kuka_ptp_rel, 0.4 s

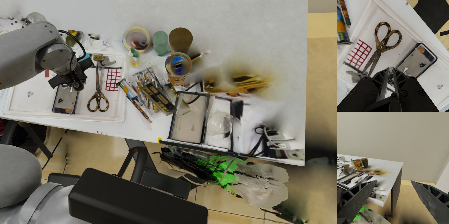R joints -146 -45 137 -78 55 -15 68, 250 -506 223, 85 45 -27, 47 -88 0, 78. L joints 60 -15 -29 -99 26 -12 -63, 309 366 51, 1 0 -100, -78 62 -1, 9. Camera 96 -15 864, 25 8 -97, 31 -95 0

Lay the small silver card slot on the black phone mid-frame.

L: PTP_REL {A1 4.24, A2 10.59, A3 4.27, A4 -6.70, A5 17.87, A6 -17.88, A7 16.59}
L: GRIP(0.0)
